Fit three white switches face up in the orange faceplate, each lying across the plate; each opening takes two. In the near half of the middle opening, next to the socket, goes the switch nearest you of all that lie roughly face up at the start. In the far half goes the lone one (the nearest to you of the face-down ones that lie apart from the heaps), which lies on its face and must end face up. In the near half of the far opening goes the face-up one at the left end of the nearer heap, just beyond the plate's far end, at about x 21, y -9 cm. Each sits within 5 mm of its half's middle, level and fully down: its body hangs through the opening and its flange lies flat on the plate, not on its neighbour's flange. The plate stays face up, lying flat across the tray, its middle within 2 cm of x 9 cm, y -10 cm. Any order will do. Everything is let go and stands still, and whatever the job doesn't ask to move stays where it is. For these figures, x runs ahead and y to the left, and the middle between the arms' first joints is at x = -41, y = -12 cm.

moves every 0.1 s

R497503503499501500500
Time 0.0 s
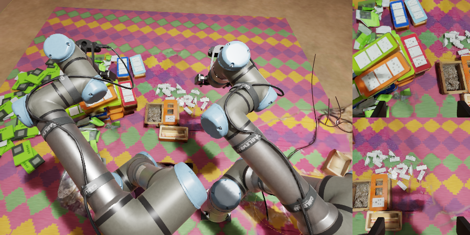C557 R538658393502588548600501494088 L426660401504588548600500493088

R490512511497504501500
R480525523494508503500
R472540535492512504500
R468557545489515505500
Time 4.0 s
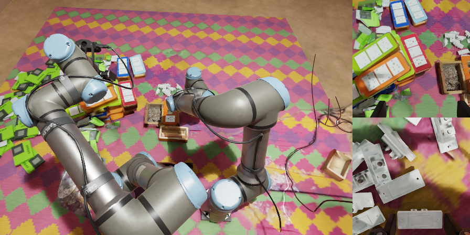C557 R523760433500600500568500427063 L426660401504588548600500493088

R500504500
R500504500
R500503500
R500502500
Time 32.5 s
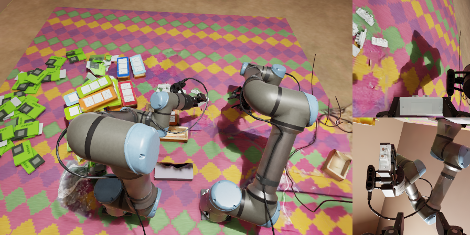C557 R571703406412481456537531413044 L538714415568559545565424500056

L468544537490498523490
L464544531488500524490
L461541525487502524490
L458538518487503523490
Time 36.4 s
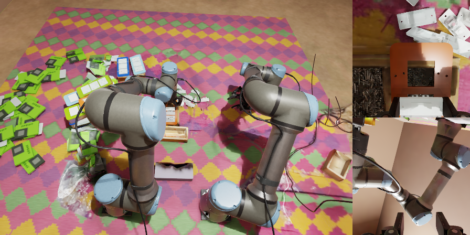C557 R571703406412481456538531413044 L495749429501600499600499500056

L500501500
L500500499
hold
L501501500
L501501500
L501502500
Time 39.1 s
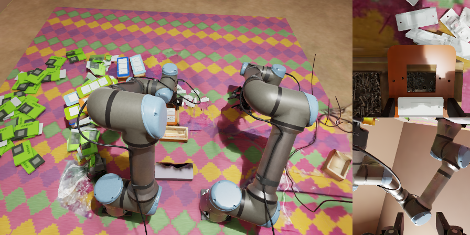C557 R571703406412481456538531413044 L495752429501600499600499500068

L500487500
L500482500
L501481501
L501482500
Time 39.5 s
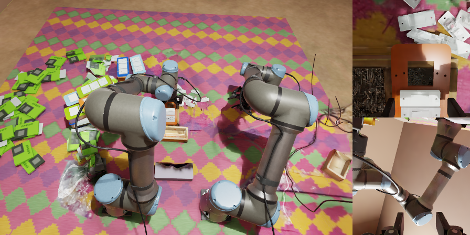C557 R571703406412481456538531413044 L495747429500600498600500500068

L500488500
L500494500
hold
hold
L500502518501497500500
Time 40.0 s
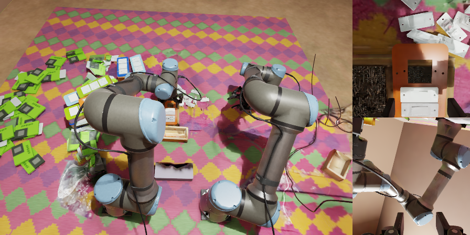C557 R571703406412481456538531413044 L495745429500600499600500500068

L498510557501490500500
L495522591501484501500
L494524584500485501500
L496516544500492501500
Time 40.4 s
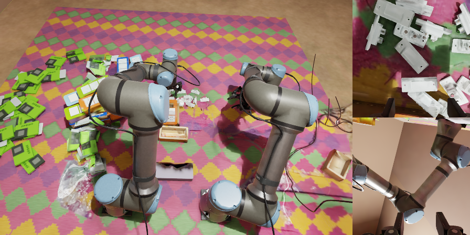C557 R571703406412481456538531413044 L495751456500600500599500516068

L498505511
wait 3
L500504500
L500507500
L500510500
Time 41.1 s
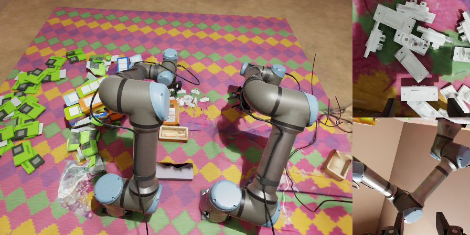C557 R571703406412481456538531413044 L495753457500600500598500517068

L500510499
L499510499
L499508499
L500507500
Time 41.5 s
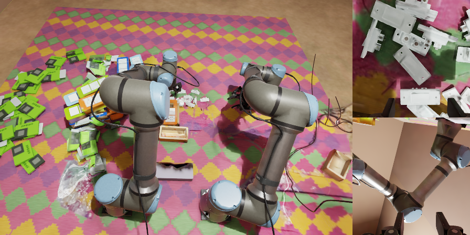C557 R571703406412481456538531413044 L494756457500600500598500517068

L500506500
L500507500
L500506500
L500506499
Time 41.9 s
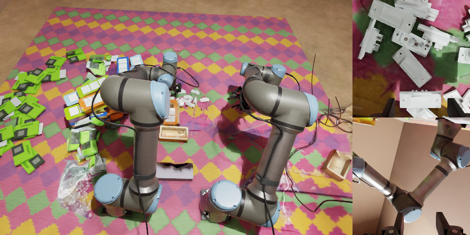C557 R571703406412481456538531413044 L494758457500600500598500517068

L500505499
L500505499
L500505500
L500505500
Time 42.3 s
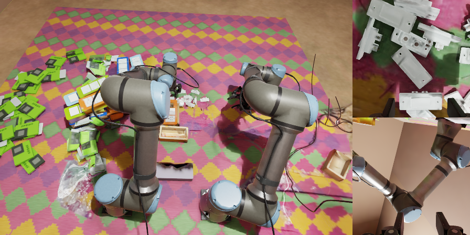C557 R571703406412481456538531413044 L494759457500600500598500517068

L500505499
L500504499
L500504499
L500504500
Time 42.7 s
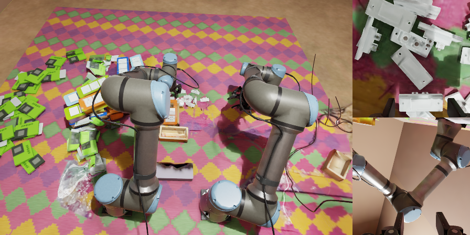C557 R571703406412481456538531413044 L494760457500600500598500517068

L500504500
L500505499
L500505499
L500505499
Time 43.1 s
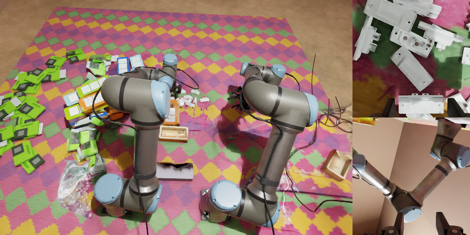C557 R571703406412481456538531413044 L494761457500600500598500517068

L500503500
L500502500
hold
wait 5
L500500500501500499460
